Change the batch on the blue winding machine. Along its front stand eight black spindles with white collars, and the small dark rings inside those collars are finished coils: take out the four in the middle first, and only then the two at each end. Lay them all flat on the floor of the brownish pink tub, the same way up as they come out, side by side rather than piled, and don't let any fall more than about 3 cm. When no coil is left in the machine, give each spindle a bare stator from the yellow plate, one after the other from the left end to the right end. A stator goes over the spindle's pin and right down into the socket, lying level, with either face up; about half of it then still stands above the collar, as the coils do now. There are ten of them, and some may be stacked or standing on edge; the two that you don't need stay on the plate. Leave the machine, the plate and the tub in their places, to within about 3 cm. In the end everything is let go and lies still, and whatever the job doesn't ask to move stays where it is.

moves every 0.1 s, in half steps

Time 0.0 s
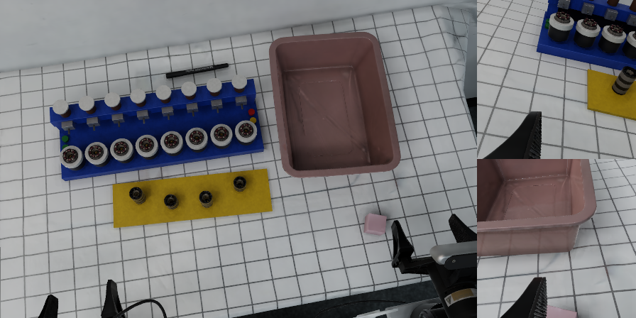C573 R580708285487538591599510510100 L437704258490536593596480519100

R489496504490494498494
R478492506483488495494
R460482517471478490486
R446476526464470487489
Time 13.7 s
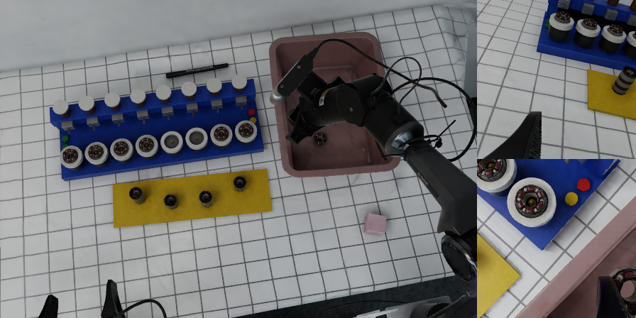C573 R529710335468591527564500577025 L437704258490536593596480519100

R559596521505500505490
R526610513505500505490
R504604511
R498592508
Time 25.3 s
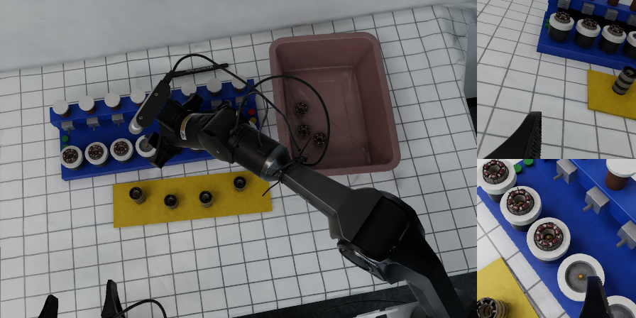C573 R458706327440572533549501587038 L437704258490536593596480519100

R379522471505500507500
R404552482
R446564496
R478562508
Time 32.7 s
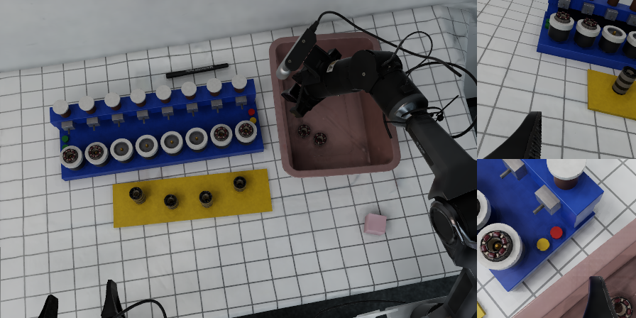C573 R523708347456585528556502583036 L437705258490536593596480519100

R398486426477540469505
R403492431478542467500
R427530447481532472500
R451562460484522477500
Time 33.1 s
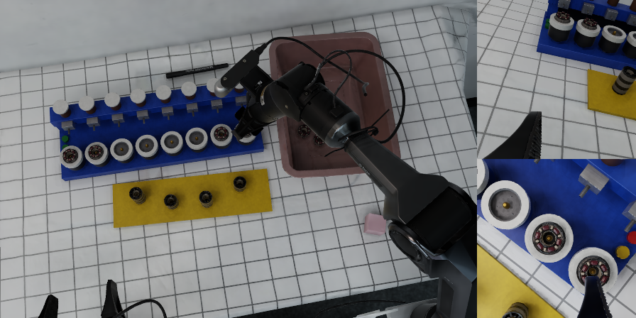C573 R504709334474594522570502572039 L437705258490536593596480519100

R481570484491512484500
R500562500494508489500
R506542509499506494500
R506532511
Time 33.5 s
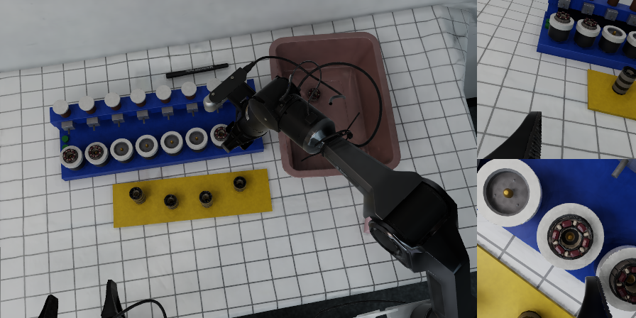C573 R503720332481596518572502570039 L437705258490536593596480519100

R506518511
R504506511
R504500511
R504498509
R504498509
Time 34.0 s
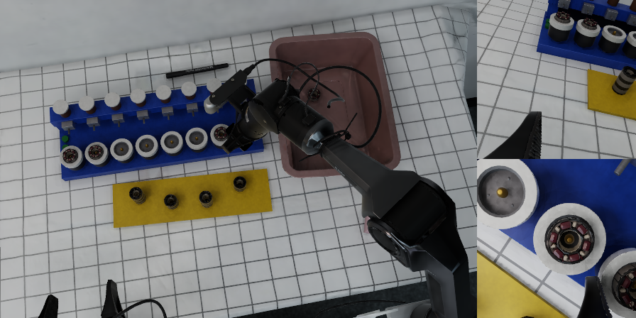C573 R503721332481596518572501569039 L437705258490536593596480519100

R506498511
R504498509
R503498505
R501498504
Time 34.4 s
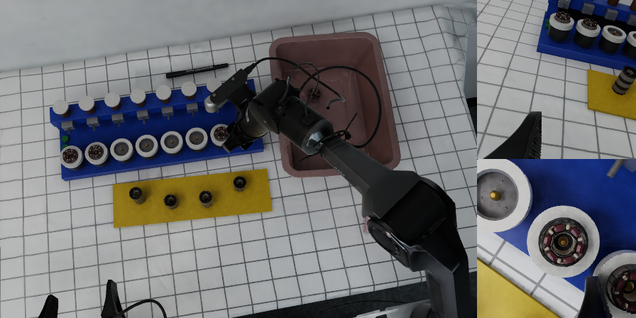C573 R503721333482596519573500569039 L437705258490536593596480519100

hold
hold
R502500502502500502475
R502500502500500502475
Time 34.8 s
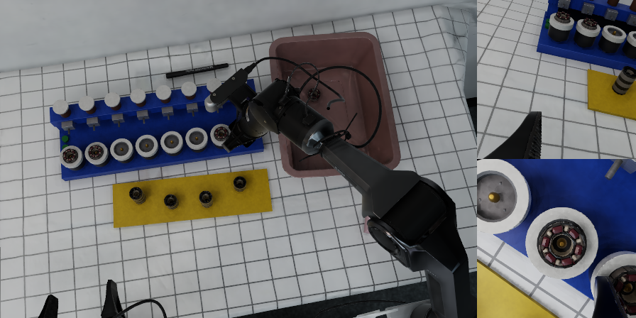C573 R503721333481596520573500568026 L437705258490536593596480519100

R500500500500500500487
R500500498500500500490
R500498498500500500490
R500498498500498500490
R500480498
R500462498
R504424499503500505490
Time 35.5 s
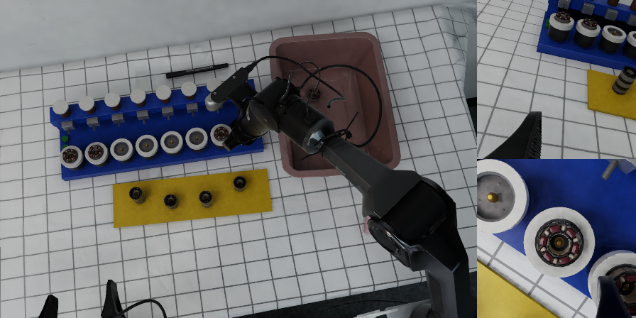C573 R504720333482596520573500568025 L437705258490536593596480519100

R507388503510500510490
R554396525511500508490
R600420544509500506490
R636458557504502501490
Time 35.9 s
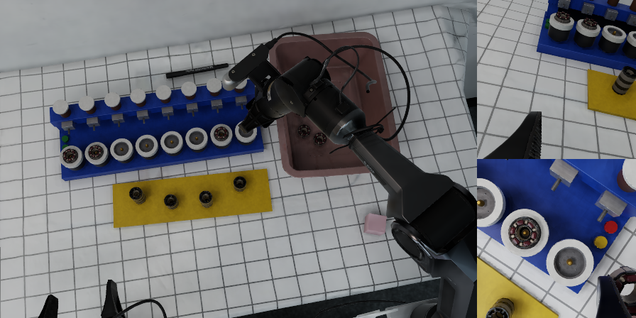C573 R513705339478594526574499568025 L437705258490536593596480519100

R652486558
R645508552499500496490
R635518550499500496490
R604548540496498497490
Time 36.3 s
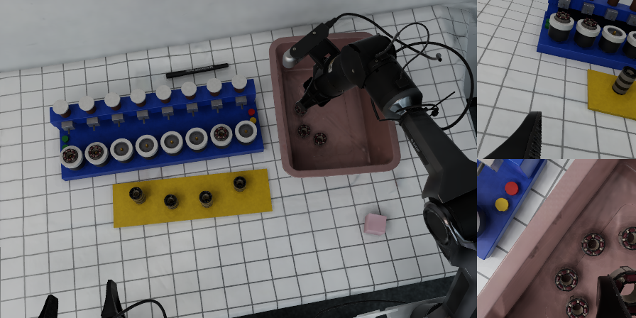C573 R539708348482595524575498566025 L437705258490536593596480519100

R579572533496498499490
R541602518
R513620507494498499490
R498604502
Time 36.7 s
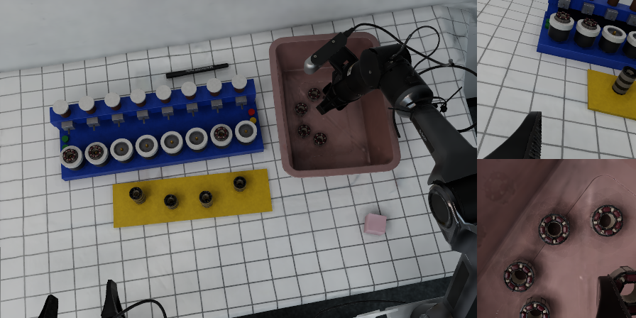C573 R548721351483596522576499566025 L437705258490536593596480519100

R493582503496498501490
R491556502
R491540502
R492522500
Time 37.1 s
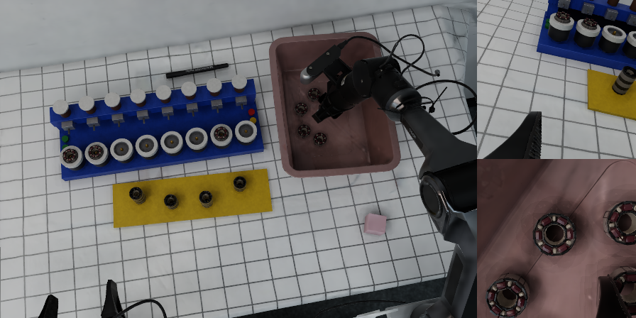C573 R547733351483596520575500566025 L437705258490536593596480519100

R492512498
R492506498
R492504498
R494504499
R494504499
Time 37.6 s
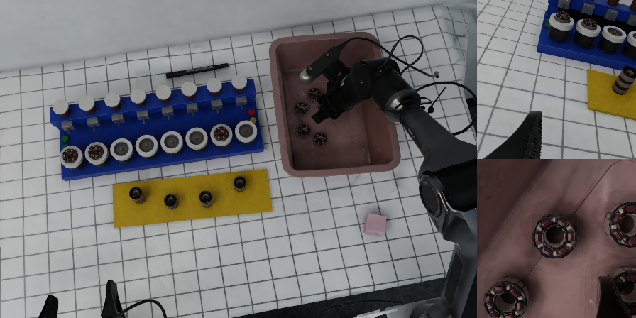C573 R547734351482596520575500566025 L437705258490536593596480519100

R494504499
R496502499
hold
hold
hold
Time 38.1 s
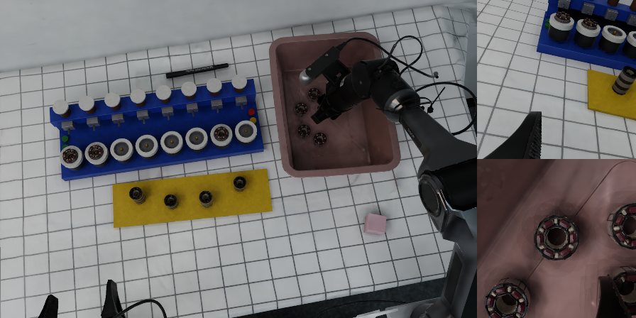C573 R547734351482596520575500566025 L437705258490536593596480519100

R500500500500500500514
R500500500500500500509
R500480500
R500460500
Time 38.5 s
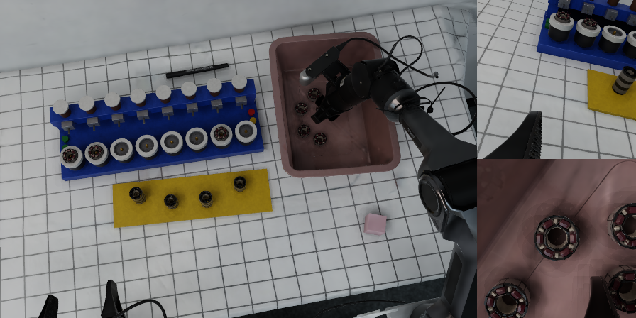C573 R547734351482596520575501566034 L437705258490536593596480519100

R500416500502500500500
R500374502506500501500
R469354490508500502500
R439354476508500502500
